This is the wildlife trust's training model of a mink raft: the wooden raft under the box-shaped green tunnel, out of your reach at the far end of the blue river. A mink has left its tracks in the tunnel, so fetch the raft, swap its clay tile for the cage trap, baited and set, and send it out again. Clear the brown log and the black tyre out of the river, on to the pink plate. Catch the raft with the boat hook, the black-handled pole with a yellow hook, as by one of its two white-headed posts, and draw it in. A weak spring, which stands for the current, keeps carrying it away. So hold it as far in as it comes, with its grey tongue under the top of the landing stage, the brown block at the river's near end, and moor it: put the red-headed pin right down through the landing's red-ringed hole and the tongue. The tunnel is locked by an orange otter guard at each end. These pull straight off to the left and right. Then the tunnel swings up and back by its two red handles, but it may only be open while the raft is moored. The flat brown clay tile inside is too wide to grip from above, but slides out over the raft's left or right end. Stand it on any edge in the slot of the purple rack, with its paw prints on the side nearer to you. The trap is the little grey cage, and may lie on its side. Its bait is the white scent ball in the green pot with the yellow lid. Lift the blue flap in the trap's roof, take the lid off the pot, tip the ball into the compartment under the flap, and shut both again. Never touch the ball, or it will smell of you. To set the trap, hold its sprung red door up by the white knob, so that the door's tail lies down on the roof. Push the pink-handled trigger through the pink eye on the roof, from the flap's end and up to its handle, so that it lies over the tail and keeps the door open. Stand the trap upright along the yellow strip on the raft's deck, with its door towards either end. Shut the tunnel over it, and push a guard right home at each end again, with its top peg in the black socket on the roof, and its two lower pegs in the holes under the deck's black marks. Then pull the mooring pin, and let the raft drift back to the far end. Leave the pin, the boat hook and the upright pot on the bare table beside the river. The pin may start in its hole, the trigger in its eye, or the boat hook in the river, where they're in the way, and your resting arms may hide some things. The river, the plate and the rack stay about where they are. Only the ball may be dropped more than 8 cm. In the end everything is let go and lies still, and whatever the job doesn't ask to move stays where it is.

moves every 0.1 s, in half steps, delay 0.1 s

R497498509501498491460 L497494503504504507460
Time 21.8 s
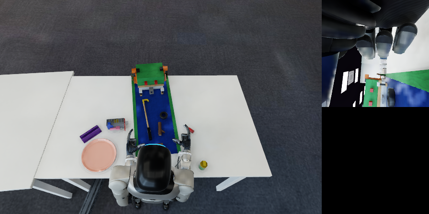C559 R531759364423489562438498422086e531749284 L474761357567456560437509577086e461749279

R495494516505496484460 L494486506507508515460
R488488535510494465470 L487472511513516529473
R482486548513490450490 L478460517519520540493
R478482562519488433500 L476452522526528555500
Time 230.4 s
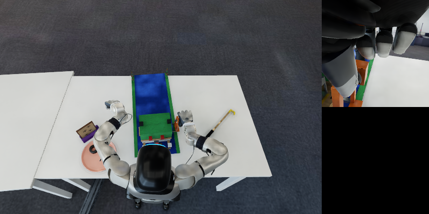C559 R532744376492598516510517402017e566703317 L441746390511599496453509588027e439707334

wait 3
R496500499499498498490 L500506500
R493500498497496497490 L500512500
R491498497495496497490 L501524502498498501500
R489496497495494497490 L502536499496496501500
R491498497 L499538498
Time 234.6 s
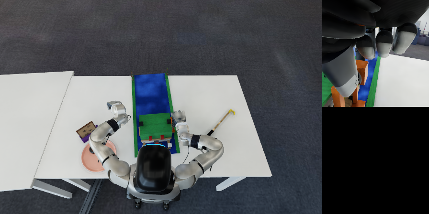C559 R523744375494599513513514402017e562703322 L447740384511599494463510592017e435703331

R493500498 L551488448505530496490
R493500498 L551502444505530496490
R495502497 L555508441505530494490
R495500497 L557518448505526494490
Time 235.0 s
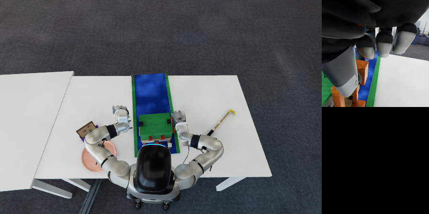C559 R523744375494599513513514402017e562703322 L456740374513599492480510598017e432702329

R496500499 L554528453503522495490
R496500499 L536518474503512497490
R496500499 L516506491504504499490
R496500499 L503498501
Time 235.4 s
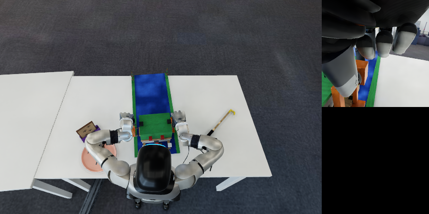C559 R523744375494599513513514402017e562703322 L462744368514599490489511599017e432704329

R496500499 L505496503
R496500499 L505494503
R496500499 L505494503
R496500499 L503496503
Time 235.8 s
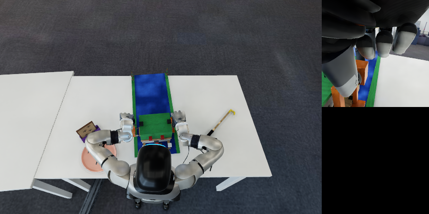C559 R523744375494599513513514402017e562703322 L463744368514599491489511599017e432704329

R496500499 L501498504
R496500499
R496500499
R496500499
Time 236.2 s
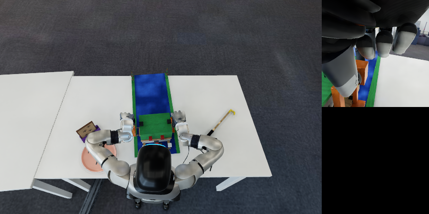C559 R523744375494599513513514402017e562703322 L463743368514599492489510599017e433704329

R496500499
R496500499501496502518 L506500498501498497490
R496500499501496502518 L511502496500496494490
R495492497502496499513 L508502498501496496490
R503486497499498498500
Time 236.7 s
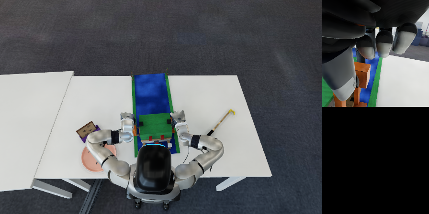C559 R522743375494599514515515402027e562702322 L464743368516598493488509599017e433704330

R504466492501494496500
R512452492503492495500
R502448472512474484500
R479454452517452474500
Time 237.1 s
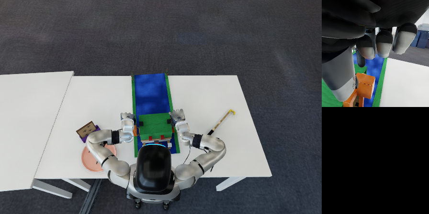C559 R521735372495598517526517405027e564698319 L464743368516598493488509599017e433704330

R464472440521436466500
R466490439520434464500 Le499514498
R470504445521434466500 Le499516496
R469508447523434466500
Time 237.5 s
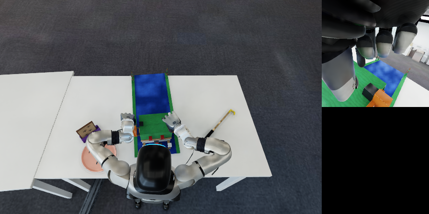C559 R512730361504595530567520429027e566692315 L464743368516598493488509599017e433705330

R469520449523434466500
R469530449523434466500
R470564451521436468500
R467592450522438470500
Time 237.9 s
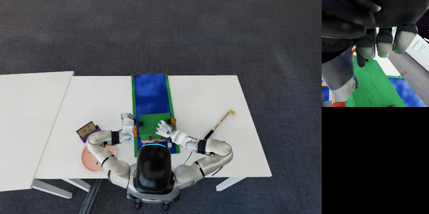C559 R505735351505589546594511468027e566694315 L465743368516598493489509599017e433706330

R474616458519450475500
R484620469520462477500
R496578489515482487500
R508532506508496493500
